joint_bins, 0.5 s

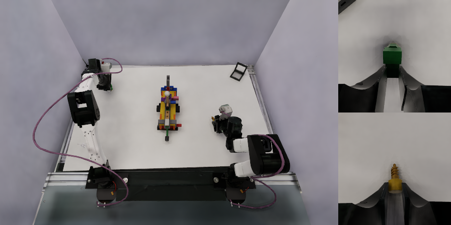R joints 3 82 10 44 -12 -6, 314 -258 23, 86 26 -44, 29 -96 0, 22. L joints 9 135 112 -36 8 13, 544 382 36, 53 -5 -85, -9 -100 0, 20. Camera -184 -1 961, 51 1 -86, 0 -100 -1

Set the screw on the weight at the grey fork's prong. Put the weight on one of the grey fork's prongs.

128 80 144 63 128 128 0 127 121 137 112 127 126 0
